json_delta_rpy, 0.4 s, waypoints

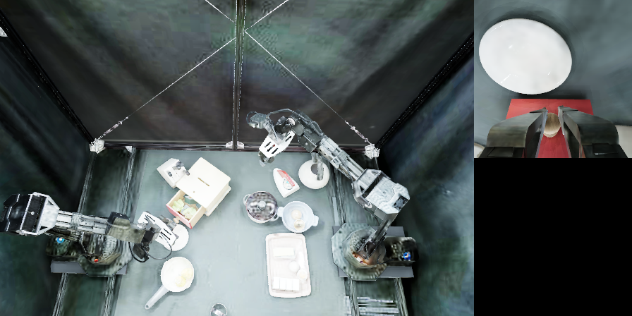R 256 -105 260, -13 29 -95, -72 63 29, 39. L 82 229 57, 35 -27 -90, 59 81 -1, 10. Camera -212 14 1232, 44 -2 -90, 1 -100 2

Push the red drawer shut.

{"right": {"position": {"x": 0.0, "y": 0.0, "z": -0.2}, "rotation": {"roll": -0.1, "pitch": 0.0, "yaw": 0.0}, "grip": 0.60}, "left": {"position": {"x": 51.4, "y": -42.2, "z": 4.6}, "rotation": {"roll": -0.9, "pitch": -0.3, "yaw": 0.0}, "grip": 0.14}}
